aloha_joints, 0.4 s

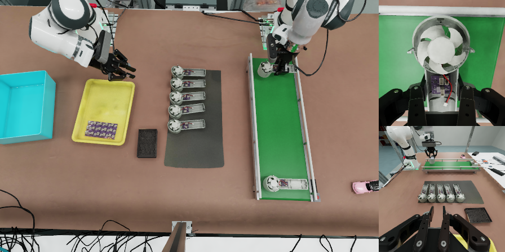R joints 21 -14 3 -150 70 135 -119, 387 -214 238, 1 75 -66, 100 -2 0, 29. L joints -21 -30 4 -171 3 142 68, 292 424 139, 1 -1 -100, -100 0 -1, 43. Camera 885 23 1039, -32 0 -95, -2 100 1
[-0.372, -0.520, 0.068, -2.987, 0.061, 2.481, 1.184, 0.48, 0.365, -0.236, 0.049, -2.611, 1.218, 2.353, -2.073, 0.33]

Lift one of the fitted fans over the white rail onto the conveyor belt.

[-0.363, -0.348, 0.087, -2.996, 0.079, 2.655, 1.225, 0.03, 0.365, -0.236, 0.049, -2.611, 1.219, 2.353, -2.073, 0.33]
